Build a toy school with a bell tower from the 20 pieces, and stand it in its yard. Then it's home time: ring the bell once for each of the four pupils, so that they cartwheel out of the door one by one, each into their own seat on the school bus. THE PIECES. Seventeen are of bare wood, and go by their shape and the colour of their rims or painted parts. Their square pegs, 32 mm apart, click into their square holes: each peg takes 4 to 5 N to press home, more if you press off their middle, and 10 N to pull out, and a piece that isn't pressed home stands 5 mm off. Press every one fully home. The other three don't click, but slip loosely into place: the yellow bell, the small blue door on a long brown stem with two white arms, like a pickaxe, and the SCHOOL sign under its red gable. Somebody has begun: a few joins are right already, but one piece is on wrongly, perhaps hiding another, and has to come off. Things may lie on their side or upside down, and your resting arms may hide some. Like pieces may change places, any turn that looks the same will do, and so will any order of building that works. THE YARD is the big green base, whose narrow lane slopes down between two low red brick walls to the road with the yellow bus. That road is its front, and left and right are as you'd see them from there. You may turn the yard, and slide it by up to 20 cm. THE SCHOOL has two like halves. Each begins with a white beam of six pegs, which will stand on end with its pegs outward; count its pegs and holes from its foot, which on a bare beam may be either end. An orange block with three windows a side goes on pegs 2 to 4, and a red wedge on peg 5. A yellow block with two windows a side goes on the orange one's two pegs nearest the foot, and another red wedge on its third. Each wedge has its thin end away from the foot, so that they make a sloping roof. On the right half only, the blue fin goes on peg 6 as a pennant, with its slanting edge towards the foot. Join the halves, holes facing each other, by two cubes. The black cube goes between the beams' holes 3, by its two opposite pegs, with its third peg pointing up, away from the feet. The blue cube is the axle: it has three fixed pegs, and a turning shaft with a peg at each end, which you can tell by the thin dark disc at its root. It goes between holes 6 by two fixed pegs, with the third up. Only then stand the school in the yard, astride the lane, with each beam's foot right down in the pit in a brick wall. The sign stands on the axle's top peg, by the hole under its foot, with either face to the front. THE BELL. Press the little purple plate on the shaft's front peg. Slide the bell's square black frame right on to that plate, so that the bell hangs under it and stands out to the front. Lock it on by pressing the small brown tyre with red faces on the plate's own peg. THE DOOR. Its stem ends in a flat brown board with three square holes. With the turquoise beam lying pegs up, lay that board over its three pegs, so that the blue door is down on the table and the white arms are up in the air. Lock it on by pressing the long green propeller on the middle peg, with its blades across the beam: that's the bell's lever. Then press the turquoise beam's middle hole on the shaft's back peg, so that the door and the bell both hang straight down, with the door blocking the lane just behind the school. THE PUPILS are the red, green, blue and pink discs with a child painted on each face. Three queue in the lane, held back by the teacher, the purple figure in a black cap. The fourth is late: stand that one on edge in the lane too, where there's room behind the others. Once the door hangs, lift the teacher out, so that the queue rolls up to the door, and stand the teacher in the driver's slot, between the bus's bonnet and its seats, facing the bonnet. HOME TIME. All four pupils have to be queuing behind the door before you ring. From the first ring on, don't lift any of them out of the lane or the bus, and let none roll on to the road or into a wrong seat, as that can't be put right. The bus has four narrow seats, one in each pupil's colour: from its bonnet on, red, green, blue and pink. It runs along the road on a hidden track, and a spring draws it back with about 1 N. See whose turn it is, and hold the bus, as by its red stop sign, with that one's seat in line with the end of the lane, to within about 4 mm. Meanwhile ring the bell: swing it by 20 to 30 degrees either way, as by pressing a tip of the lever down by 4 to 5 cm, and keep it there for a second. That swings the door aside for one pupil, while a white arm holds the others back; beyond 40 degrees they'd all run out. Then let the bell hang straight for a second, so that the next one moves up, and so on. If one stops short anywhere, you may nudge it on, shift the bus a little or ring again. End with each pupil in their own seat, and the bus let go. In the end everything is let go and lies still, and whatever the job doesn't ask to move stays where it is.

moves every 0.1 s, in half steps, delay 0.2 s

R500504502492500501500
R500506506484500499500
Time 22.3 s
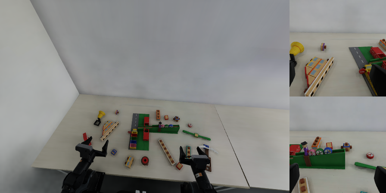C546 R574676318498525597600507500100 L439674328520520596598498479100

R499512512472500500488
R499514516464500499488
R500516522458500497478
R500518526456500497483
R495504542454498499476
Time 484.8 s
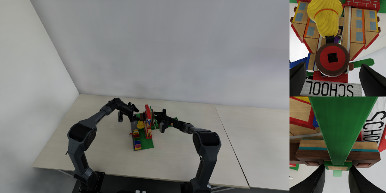C546 R525683380419519556495403526030 L496678374571570509482506598070

L484484495
R500500500512500501490 L490490497
R500498500522500502490 L496494498
R498498500520500503515 L498496500
R498500500514500503515 L498496500
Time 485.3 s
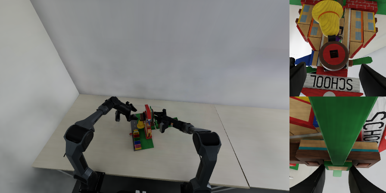C546 R525683380419517557495403522030 L492675373571570508483506598070

R500500504506502502510
R500500506
R501500508
R501498510
R501498508
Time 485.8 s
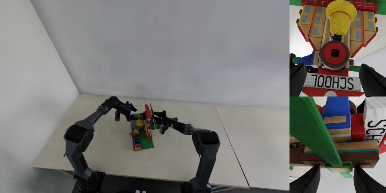C546 R525683379419513557495402517044 L492675373570571508484506598070

R507496508
R513496507
R512496505
R517496507
R521496507
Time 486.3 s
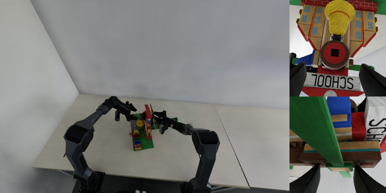C546 R525683380419513558496401517044 L492675373570571508483506598071

R519496507
R512494505
R508494505
R506494506
R506494506
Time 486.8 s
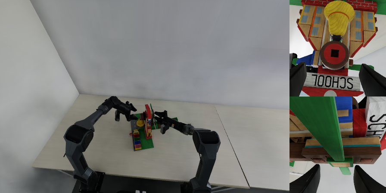C546 R527684380419513558496401516044 L492675373570571508483506598071

R508494505
R506496504
R504498502
hold
hold
hold
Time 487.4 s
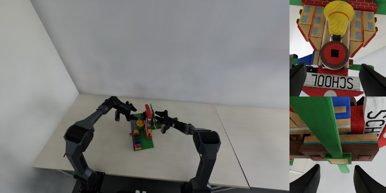C546 R528683381419513558496401516044 L492675373570571508483506598071

R521500488
R540500475498500498500
R559506490497512492500
R569508507495522488500
R567508535495532486500
R568512555495538484500
R552510548497532486500
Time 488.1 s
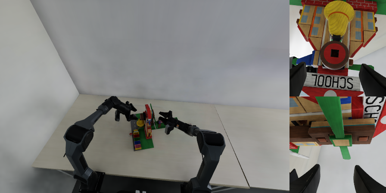C546 R538683381425517564494402518044 L492675373570571508483506598071

R554504554497534486500
R560502560495538486500
R549498547495532490500
R555500546493536490496
R562500548493540490500
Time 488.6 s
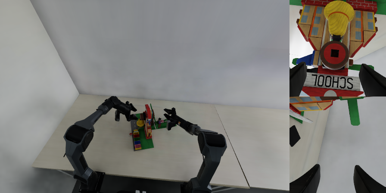C546 R550686392443525578491403524044 L492675373570571508483506598071

R547498537495530492500
R549498535491532493500
R555500534487536493500
R567502533484542495500
R570504531480544497500
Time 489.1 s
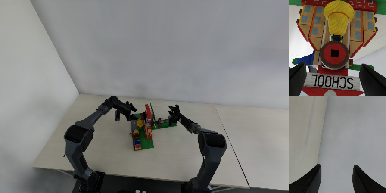C546 R561687400464532588494405532041 L492675373570571508483506598071

R566508521478544502500
R561510514476544504500
R552512502472540506500
R544514497471538508500
R531516488469536512500
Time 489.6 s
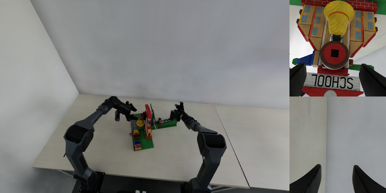C546 R575690404491545589507411546041 L492675373570571508483506598071

R523518482469534516500
R510520475467532520500
R500518470466528523500
R485518465466524526500
R473516460464518529500
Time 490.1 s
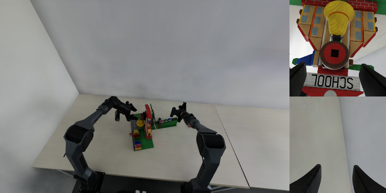C546 R581695402505563577529425559041 L492675373570571508483506598071

R457514457464514531500
R445512456464510531500
R434506453464506533500
R426502449465504537500
R416496448465500539500
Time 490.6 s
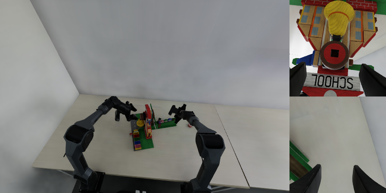C546 R574699395499580560550448570041 L492675373570571508483506598071

R408490446467496538500
R404484447468492536500
R404480449472490534500
R425480459480490527500
R433480465484488523500
